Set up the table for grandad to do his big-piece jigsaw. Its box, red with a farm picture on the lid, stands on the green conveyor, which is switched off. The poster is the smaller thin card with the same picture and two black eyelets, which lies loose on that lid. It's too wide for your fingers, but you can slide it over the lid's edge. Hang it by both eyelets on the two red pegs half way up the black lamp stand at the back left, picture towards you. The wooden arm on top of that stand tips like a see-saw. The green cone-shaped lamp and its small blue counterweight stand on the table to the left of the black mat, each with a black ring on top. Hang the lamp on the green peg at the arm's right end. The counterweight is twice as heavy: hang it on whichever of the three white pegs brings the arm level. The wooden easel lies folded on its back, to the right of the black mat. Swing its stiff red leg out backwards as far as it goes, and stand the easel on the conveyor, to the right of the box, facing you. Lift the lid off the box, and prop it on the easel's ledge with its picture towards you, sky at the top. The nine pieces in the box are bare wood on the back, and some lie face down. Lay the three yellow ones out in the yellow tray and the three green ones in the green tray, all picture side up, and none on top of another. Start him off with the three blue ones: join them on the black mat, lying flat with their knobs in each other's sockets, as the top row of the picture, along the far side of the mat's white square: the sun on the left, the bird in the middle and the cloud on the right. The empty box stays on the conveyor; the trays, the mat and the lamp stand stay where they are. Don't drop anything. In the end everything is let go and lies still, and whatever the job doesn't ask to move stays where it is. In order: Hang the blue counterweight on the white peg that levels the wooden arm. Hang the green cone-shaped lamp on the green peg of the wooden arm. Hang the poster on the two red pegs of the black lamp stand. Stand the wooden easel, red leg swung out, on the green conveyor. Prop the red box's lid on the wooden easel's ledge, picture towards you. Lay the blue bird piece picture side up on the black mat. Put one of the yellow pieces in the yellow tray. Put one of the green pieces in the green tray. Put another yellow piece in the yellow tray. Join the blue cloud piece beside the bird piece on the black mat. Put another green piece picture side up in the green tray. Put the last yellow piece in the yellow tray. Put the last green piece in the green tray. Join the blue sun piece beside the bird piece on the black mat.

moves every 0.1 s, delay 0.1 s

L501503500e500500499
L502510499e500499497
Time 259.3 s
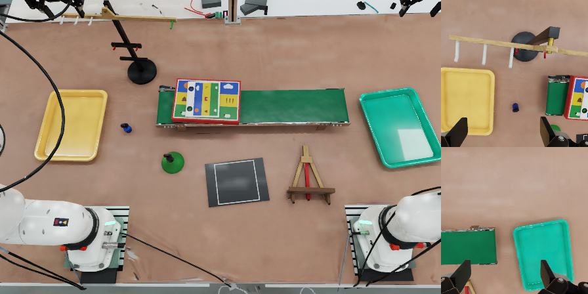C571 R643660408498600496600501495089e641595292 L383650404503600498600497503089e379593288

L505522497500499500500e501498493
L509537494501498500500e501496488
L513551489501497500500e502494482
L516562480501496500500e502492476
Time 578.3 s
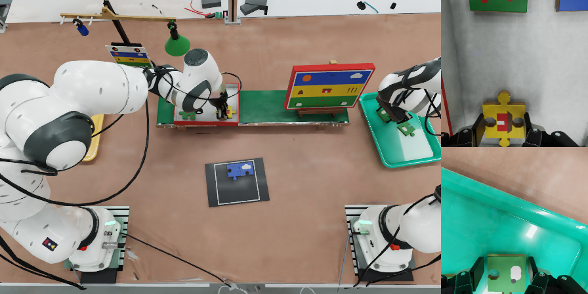C571 R666758371500600498452502588061e635602305 L500738368520598500500500600051e412610302

L498499498
L497499498
L497499498
L498499498
L498499498
L498499498
L498499498
L498499499
L499499499
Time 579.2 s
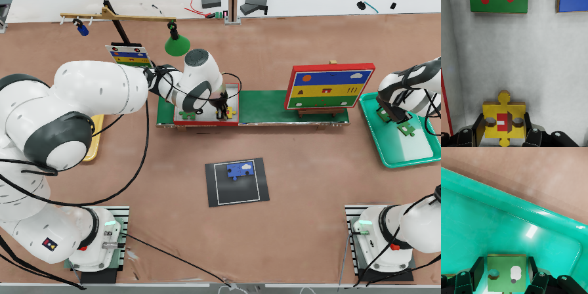C571 R666758371500600498452502588061e635602305 L499738368520598500500500600051e412610302

L499499499
L499499499
L499499499
L499499499
L499499499
L499499499
L499499499
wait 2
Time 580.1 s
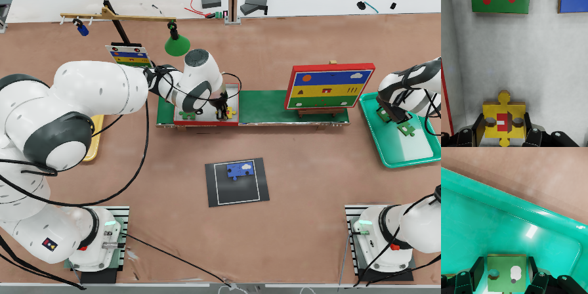C571 R666758371500600498452502588061e635602305 L499738368520598500500500600051e412609302

hold
hold
hold
R501476500 L500476500
R501452500 L500452501
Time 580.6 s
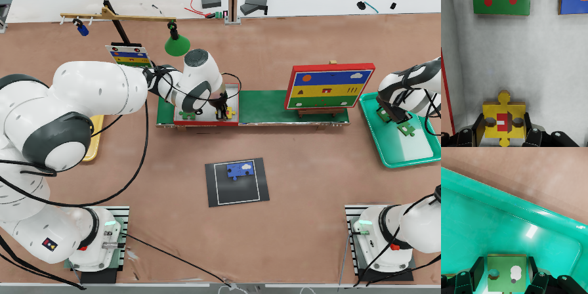C571 R666757371501600498452502587061e635601304 L499738368519598500500500600051e411609301

R494430498500503501500 L490435499500501500490
R484414495501505505500 L481426498500502499490
R479431493502505507500 L483447498
R472446483502508509500 L472472495499504498490
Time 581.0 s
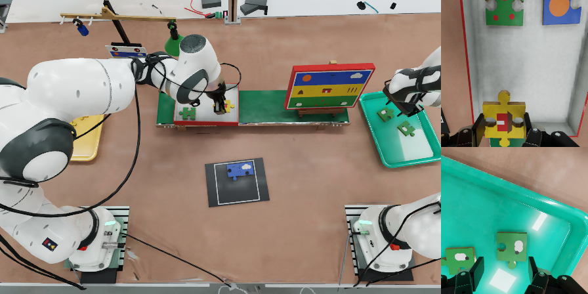C571 R668739372507600497454506588061e639595291 L496718368518598501501498600051e406602295

R469462476501511508500 L465495493498506498490
R467469471500514506500 L458507491497508497490
R472476477500512505500 L467508493497506497490
R470479478501512504500 L467504494498506496490
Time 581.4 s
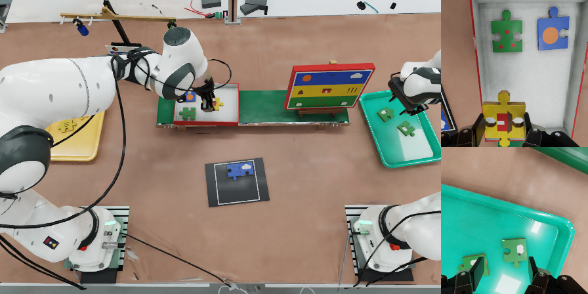C571 R662732367503600497463504593061e647591278 L485717366516599500505499600051e401598290

R471480477501514504500 L466501494499506496490
R470481474500516504500 L462501493500507496490
R476483478500513504500 L470500494500506496490
R477481478501513503500 L468500494501506495490
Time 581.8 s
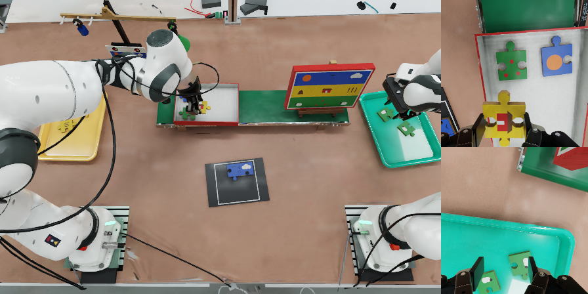C571 R653729361500600497478503597061e651590269 L472719364515599497512501599051e396595286

R477481476501514503500 L467500495501507495490
R474480473500516503500 L462501495501507495490
R478481477501513503500 L470500498501505495490
R478481478501513502500 L469500498501505495490
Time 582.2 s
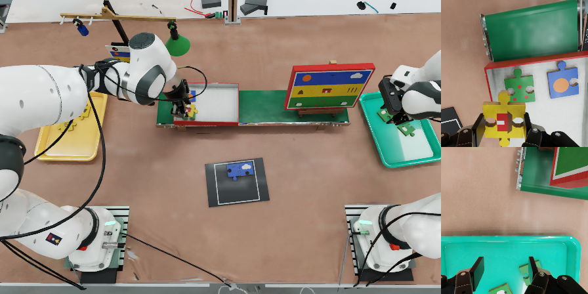C571 R646727356498600496492504600061e653590262 L460720362515599495518502598051e392593282

R478481477501514502500 L468500497501506495490
R475481474500516502500 L463501496501507495490
R480482479501513502500 L471500497501506496490
R479482479501514502500 L469499497502506496490
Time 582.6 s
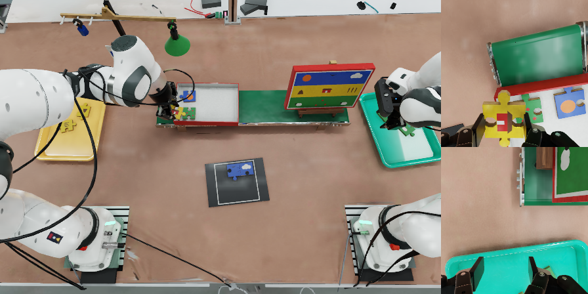C571 R640725351497600496506504600061e654590255 L448721360515599494523502597051e389591278

R478482479501515502500 L468499497502506496490
R474482477500517502500 L463499496501507495490
R478484481500513502500 L471499498501506495490
R476484482500514503500 L469499497501506495490
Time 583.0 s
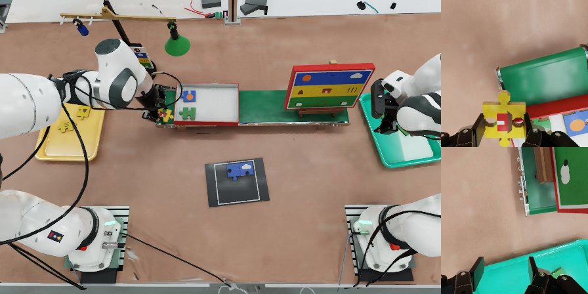C571 R634723347497600497518503598061e655591250 L438722359515599494528502596051e386590275

R474484482500516504500 L468498496501506496490
R470484481500518504500e508507472 L463499495501507496490
R475485484500514503500e508507475 L471497497501506496490
R472486484499514503500 L469497497501506496490
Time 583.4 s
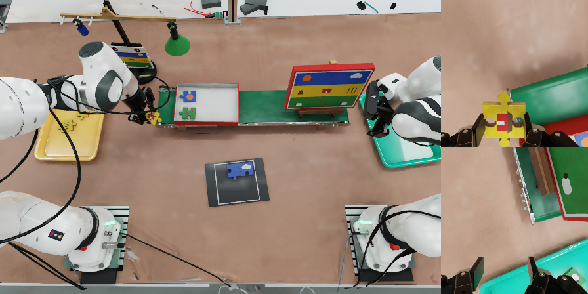C571 R627721343497600498534503594061e655592246 L425724357515599492534502594051e383589272

R469486484499515504500 L467497497501507496490
R464485483499517504500 L461499497501508496490
R470486486499513503500 L468498499501506496490
R469487486499514503500 L466498499501506497490
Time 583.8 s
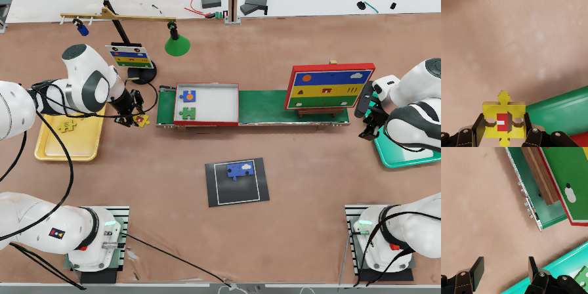C571 R620720341496600498545504589061e656592244 L415725355516598491538502592051e381589270

R468487487499515504500 L464498498502507497490
R464488487499517504500 L459499498502508498490
R470488489499513503500 L466498499502507499490
R468489490499514503500 L463498499502507499490
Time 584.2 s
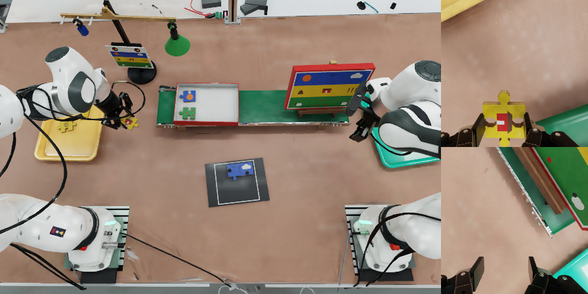C571 R611719338494600498559505581061e655592244 L403726353517598490543502590051e378588268

R466489492499515503500 L461498499502508499490
R462489493498517504500 L455498499502509499490
R468490496499514503500e499499502 L463498500502507499490
R466490499499514503500 L461498500502507499490
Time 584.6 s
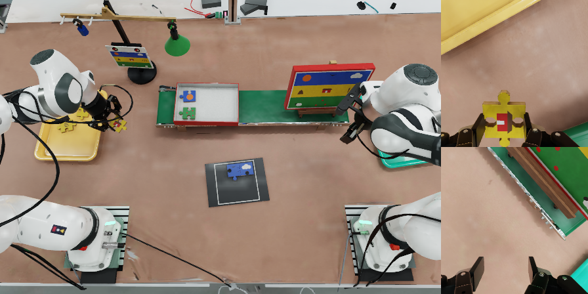C571 R603718336493600498570506571061e654592244 L391727351517598488548502588051e376588267

R463491502499515503500 L460498500502508499490
R458492503498517503500 L454498499502509499490
R464494504498513503500 L463498501502508499490
R462496505498514503500 L461498501502508500490
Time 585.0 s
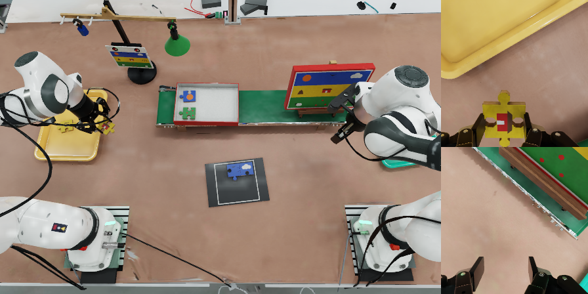C571 R595717335492600499579507561061e653591246 L380728350517598487553502585051e374588267

R460497506498515503500 L459499500502508500490
R456497506497517502500 L454500500502509500490
R462497505497513502500 L462500501502507499490
R461497506497514502500 L459501501502507500490
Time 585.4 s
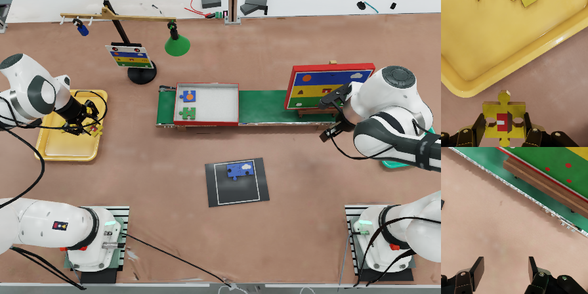C571 R587717335491600500587508548061e650590249 L369728348516598487558501581051e373588266

R459497506497515503500 L457502501502508500490
R455497506497517503500 L451503501502509500490
R461497505498513503500 L460503502501507500490
R459497505498514503500 L457507503500507500490
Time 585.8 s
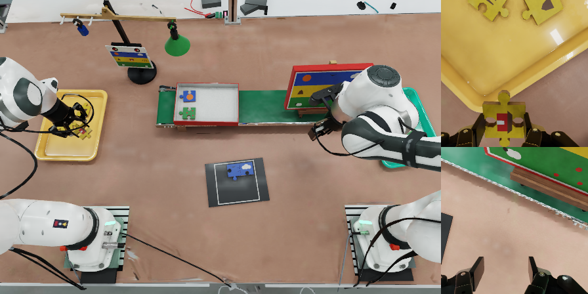C571 R578717335490600500593509535061e646589253 L358729346516598488562499578051e371588266

R458497506497515503500 L455512504500508501490
R454497506497517503500 L449516505500509501490
R461497506497513503500 L457514507500508502490
R459498506497514503500 L463525510500506502490
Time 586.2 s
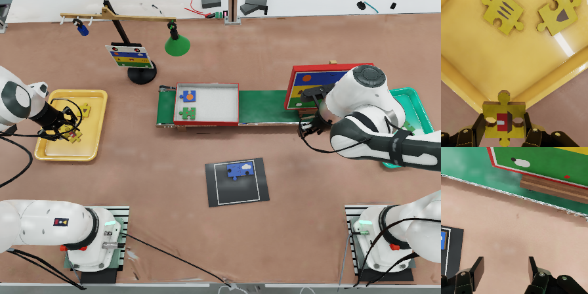C571 R570717336490599501597510522061e641589257 L348731343517598487567499575051e370589269

R457498507496515503500 L469536512500506502490
R452497508496518504500 L472546512501505502490
R459497506497513503500 L477540513501504501490
R459498507497513503500 L482544514
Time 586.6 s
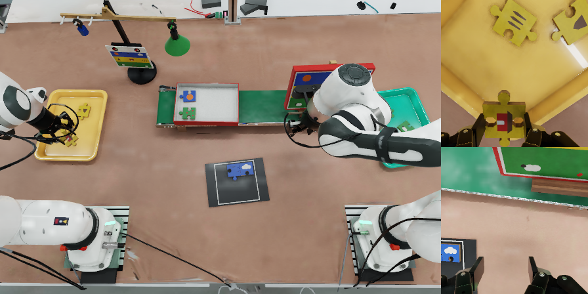C571 R561717338489599501599511507061e637589262 L342740342515598485570501572051e369590278

R458498508496515503500 L486546516
R454497509496517504500 L489551517
R460497508496513504500 L490544516
R455498509496515504500 L491532515
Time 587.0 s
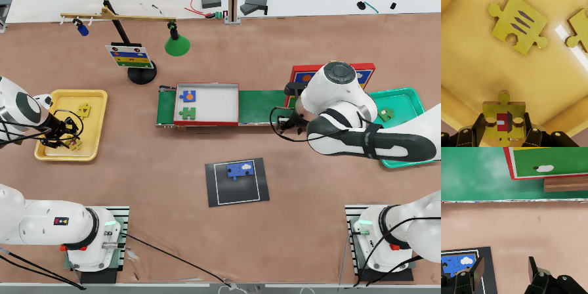C571 R553717339489599502599512493061e632589267 L341751342515598484570501571051e370594289

R450498511496519504500 L490520515
R452497510496517504500 L491510516503500500490
R448497512495518503500 L492506516504500500490
R446498515495520503500 L493505515504500500490
